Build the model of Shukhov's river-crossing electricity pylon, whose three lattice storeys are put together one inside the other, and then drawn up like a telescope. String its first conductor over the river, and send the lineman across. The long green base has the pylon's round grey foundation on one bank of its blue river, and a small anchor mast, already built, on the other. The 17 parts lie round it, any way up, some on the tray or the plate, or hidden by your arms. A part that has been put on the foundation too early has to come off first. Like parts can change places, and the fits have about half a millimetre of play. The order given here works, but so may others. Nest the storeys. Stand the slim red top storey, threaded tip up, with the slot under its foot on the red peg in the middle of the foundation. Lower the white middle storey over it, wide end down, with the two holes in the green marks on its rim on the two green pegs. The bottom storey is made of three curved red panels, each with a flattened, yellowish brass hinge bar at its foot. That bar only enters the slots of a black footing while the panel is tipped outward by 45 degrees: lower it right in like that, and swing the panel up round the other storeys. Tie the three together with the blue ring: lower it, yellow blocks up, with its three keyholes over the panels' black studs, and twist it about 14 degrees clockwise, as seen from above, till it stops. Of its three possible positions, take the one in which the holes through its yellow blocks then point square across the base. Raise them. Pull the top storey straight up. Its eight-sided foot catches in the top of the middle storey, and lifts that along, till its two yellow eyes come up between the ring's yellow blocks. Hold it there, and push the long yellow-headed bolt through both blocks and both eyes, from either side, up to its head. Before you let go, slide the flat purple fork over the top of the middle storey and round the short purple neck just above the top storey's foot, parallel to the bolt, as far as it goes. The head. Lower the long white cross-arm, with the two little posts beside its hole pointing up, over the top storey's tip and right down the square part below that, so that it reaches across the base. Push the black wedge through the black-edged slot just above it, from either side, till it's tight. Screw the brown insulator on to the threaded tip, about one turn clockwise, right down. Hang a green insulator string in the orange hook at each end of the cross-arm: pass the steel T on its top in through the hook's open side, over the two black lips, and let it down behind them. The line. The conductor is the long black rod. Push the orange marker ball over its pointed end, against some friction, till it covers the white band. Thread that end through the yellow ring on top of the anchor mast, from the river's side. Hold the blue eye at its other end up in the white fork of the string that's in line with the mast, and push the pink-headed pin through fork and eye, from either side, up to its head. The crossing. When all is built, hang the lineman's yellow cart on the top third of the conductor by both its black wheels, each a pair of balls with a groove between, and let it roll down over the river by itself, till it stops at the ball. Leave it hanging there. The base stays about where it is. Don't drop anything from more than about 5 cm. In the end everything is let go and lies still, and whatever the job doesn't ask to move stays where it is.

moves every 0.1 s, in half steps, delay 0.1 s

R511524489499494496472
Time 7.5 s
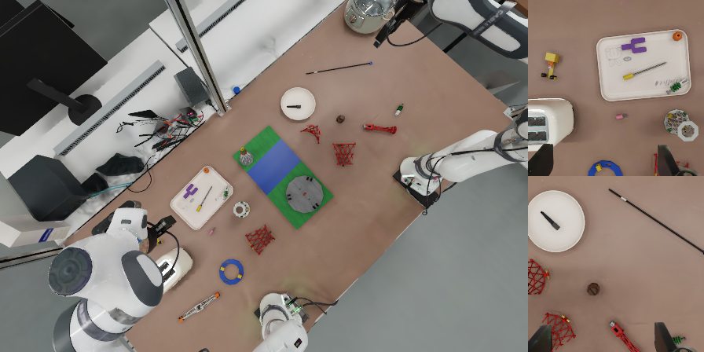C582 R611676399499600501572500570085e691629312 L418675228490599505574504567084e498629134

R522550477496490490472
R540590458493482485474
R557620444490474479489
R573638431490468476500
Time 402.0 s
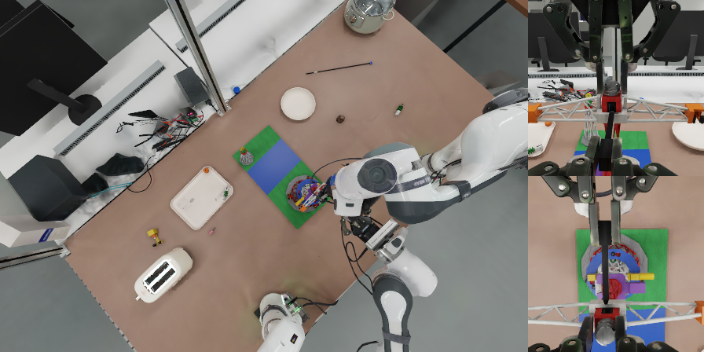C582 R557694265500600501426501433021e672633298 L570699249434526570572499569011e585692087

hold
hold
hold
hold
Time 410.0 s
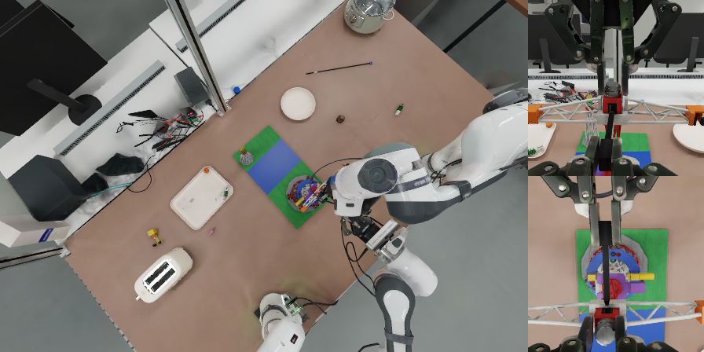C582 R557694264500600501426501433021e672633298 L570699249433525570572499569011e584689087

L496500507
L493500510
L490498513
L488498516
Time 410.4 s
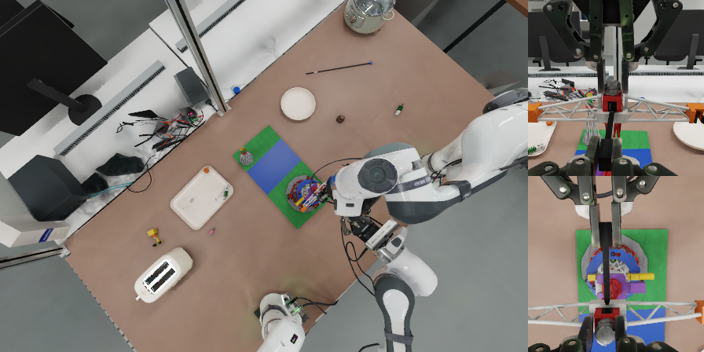C582 R557694265499600501426501433021e672633298 L569699250433527569572499570011e584688087

L486496517
L486496520
L483496523
R503500497 L481496526
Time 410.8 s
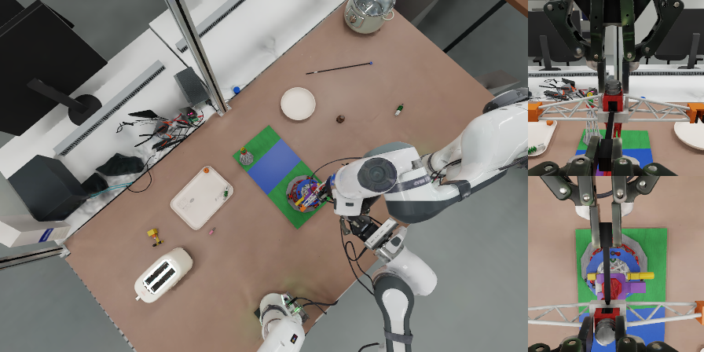C582 R557694265499600501426500433021e672633298 L569699250433527569572499570011e584688088

R504500496 L481496523
R504500496 L481496523
R506500494 L482496521
R506500494 L482496521
R506500494 L482496521
R504500493 L482496521
R504500493 L482496521
R504500493 L482496521
R504500493 L485496519
R504500493 L489496514
R504500493 L492496511
R504500493 L496496507
R504500493 L497496503
R503502494 L500494500
R503502494 L503494497
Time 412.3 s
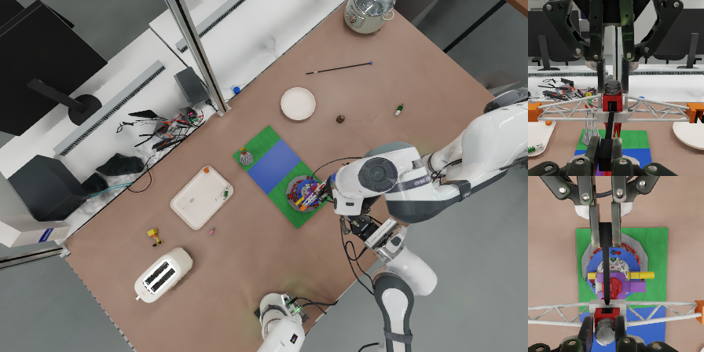C582 R557694265499600502426500433021e672633298 L569699250434527570572499569011e584687088

L504494496
L501494496
L500494497
R497500503 L499494499
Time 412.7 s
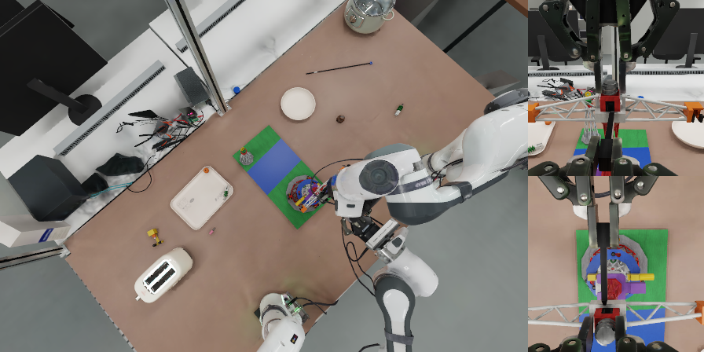C582 R557694264499600502426501432021e672633297 L570699250434527570572499569011e583687087

R499500504 L499494499
R499500504 L499494499
R499500504 L497494500
R499500504 L497494500
R499500504 L497494500
R497500503 L499496501
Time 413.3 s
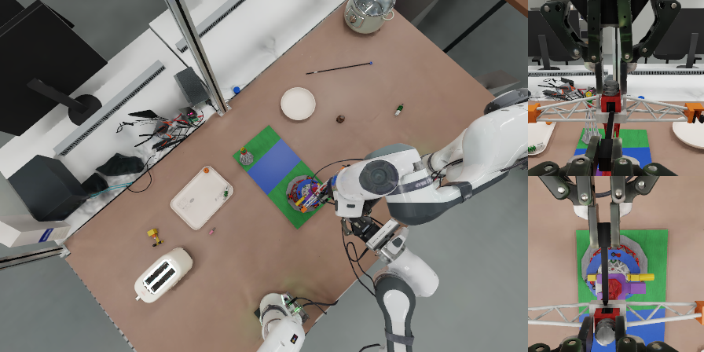C582 R557694264499600502426501432021e672633297 L570699249434527570572499569011e583687087

R496500504
R496500504
R497500503
R497500503
R497500503
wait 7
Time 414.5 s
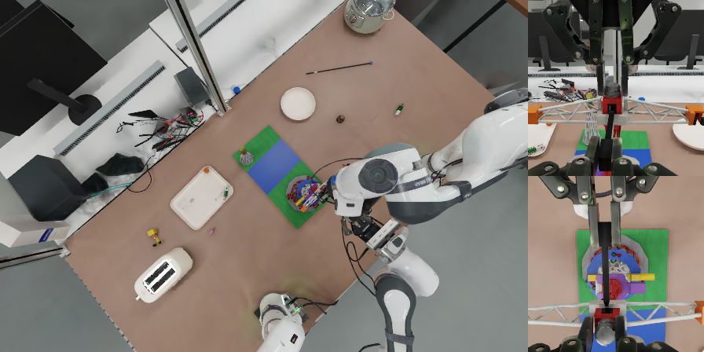C582 R557694265500600502426501433021e672633297 L570699250433526570572499569011e584688088

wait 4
L499502501
L496502504
L494502506
L493502510
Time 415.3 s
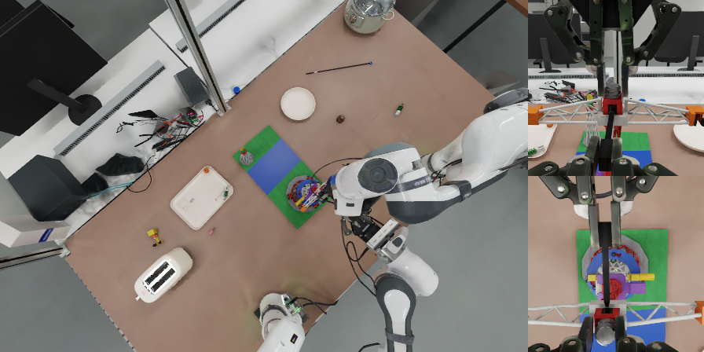C582 R557694265500600501426501433021e672633298 L569699250433526569572499570011e584689088

L493502510
L493502513
L495500514
L492500517
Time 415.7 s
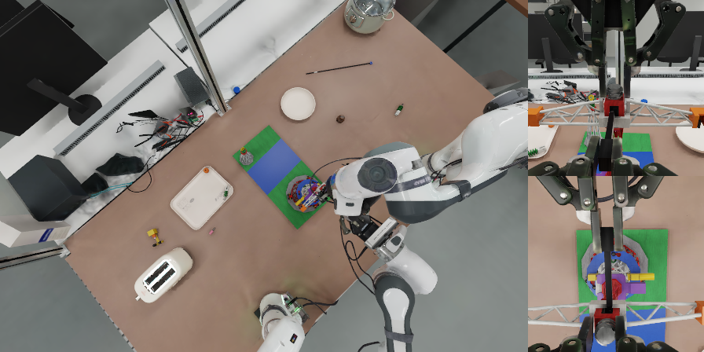C582 R557694265500600501426501433021e672633298 L568699250432526569571499570011e584689089

L490500519
L488502521
R501500496 L488502521
R501500496 L488502519
R503500494 L488502519
R503500494 L488502519
R503500494 L488502519
R503500494 L488502519
R503500494 L488502519
R503500494 L488502519
R503500494 L490502516
R503500494 L493502513
L500502506
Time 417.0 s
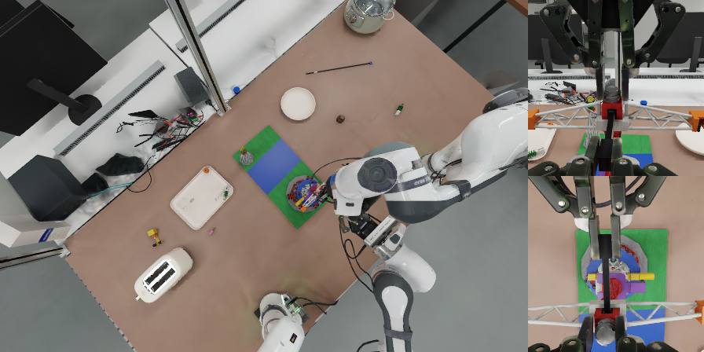C582 R557694264500600501427501432021e672633298 L567699253432525569571499571011e585689090

L508504497
L514504494
L515504496
L516504498
L513504498
L510504501
L509504503
L509504503
L509504503
L509504503
L510504504
L510504501
L510504501
L510502501
L509502503
L507502501
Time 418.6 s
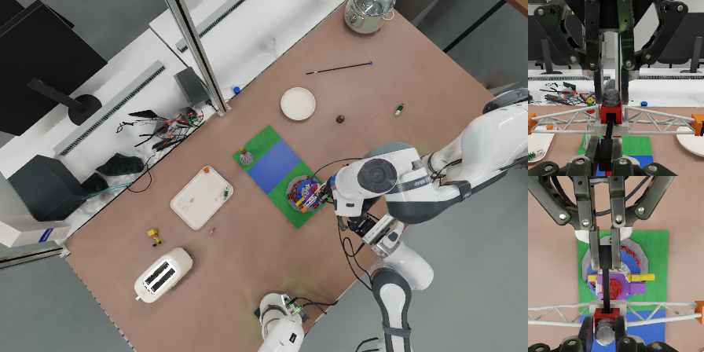C582 R557694265500600501426501433021e672633298 L567699254432525569571499570011e585689091

L507502501
L507502501
L507502501
L507502501
L507502501
L502502507
L495502511
L489504517497502497490
L485504521
R499500496 L479504524
R501500493 L476504527
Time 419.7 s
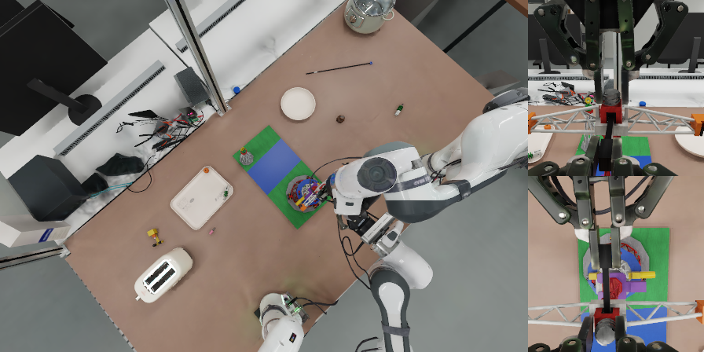C582 R557694266500600502426501433021e672633298 L566699255433525569571498570011e586688092

R503500489 L472506529
R503500489 L472506529
R504500487 L472506529
R507500484 L472508526
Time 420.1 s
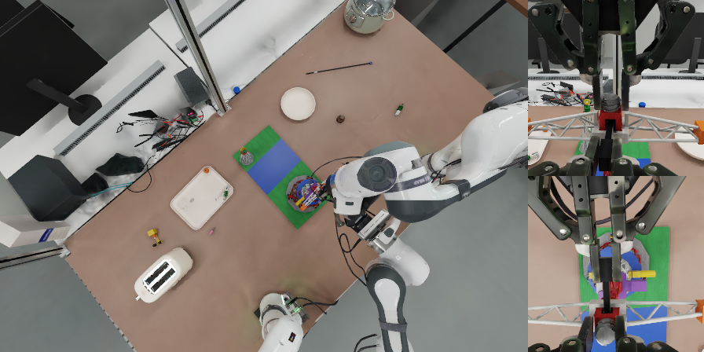C582 R557694266500600502426501433021e672633298 L563699258433526569571498570011e586687094

R507500484 L478508520
R508500483 L479508519
R511500480 L476508522
R512500479 L473508524
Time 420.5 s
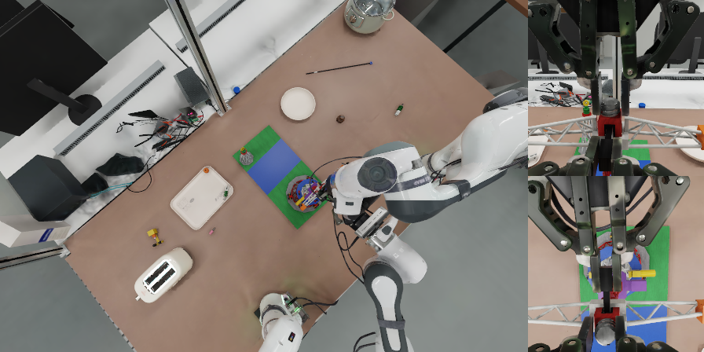C582 R557694266499600502426501433021e672633298 L562699259433526570572498570011e586687095

R515500476 L475508523
R519500471 L475508523
R518500470 L475508520
R518500470 L475508520
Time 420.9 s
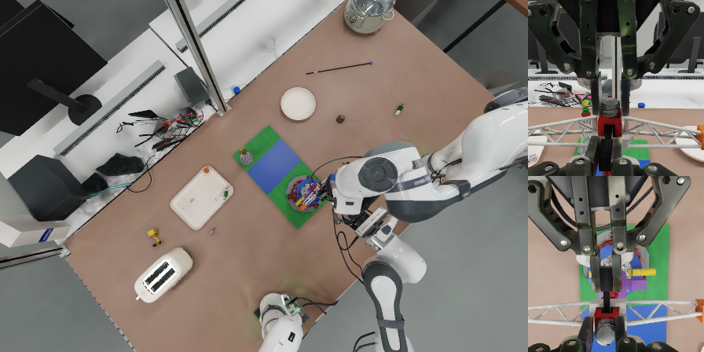C582 R557694266499600503426501433021e673633298 L562699259433526570572498569011e586687095

R518500470 L475508520
R518500470 L475508520
R518500470 L475508520
R518500470 L475508520
R518500470 L475508520
R518500470 L475508520
R518500470 L475508520
R518500470 L475508520
R518500470 L475508520
R518500470 L475508520
R522500460493498496490 L478508517
R526500453491498494490 L480508514
R529500447490498496490 L483508512
R530500446489498495490 L483508512
R528500449489498495490 L487508507
R523500450489498495490 L490508502
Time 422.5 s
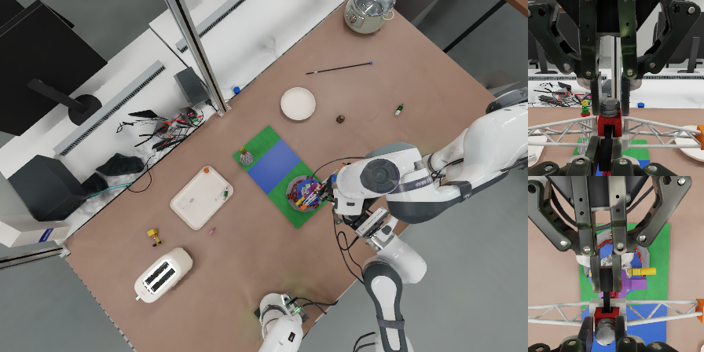C582 R557694266498600504426501433021e673633297 L562699259433526570572498569011e586687095

R522500452489498495490 L492508500
R521498453489498495490 L493508499
R519498454489498495490 L496508496
R518498456489498495490 L494508497
R519498457489498495490 L494506497
R518498459489498495490 L493506499
R518498459489498495490 L494506500
R518498459489498495490 L494506500
R518498459489498495490 L493506499
R518498459489498495490 L494506500
R518498459489498495490 L494506500
R518498459489498495490 L493506499
R518498459489498495490 L493506499
R519498457489498495490 L490506502
R523498456489498495490 L486506503
R526498456489498495490 L483506506
R528498454489498495490 L479506507
R532498453489498495490 L475504509
R533498451489498495490 L472504512
R537498450489498495490 L466504515
